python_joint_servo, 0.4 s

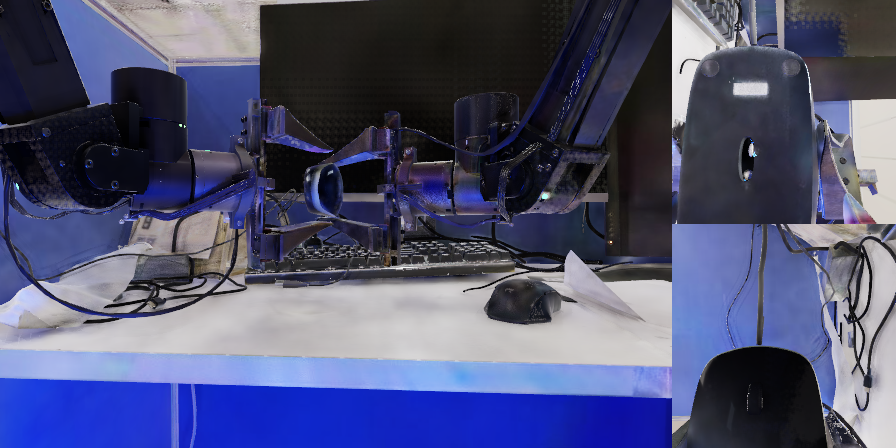R joints 20 126 68 57 -46 89, 473 -4 138, 42 91 -2, -3 -1 -100, 59. L joints -24 117 54 63 34 -89, 438 3 142, 53 -85 -1, 1 -1 100, 78. Camera -29 -10 120, 100 0 -4, 0 -100 1
right.servo_j([0.344, 2.194, 1.184, 0.990, -0.797, 1.553])
right.gripper.move(0.059)
left.servo_j([-0.411, 2.042, 0.951, 1.105, 0.599, -1.545])
left.gripper.move(0.078)

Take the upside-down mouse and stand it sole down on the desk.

right.servo_j([0.325, 2.161, 1.132, 0.983, -0.815, 1.527])
right.gripper.move(0.040)
left.servo_j([-0.333, 1.939, 0.775, 1.173, 0.674, -1.544])
left.gripper.move(0.088)
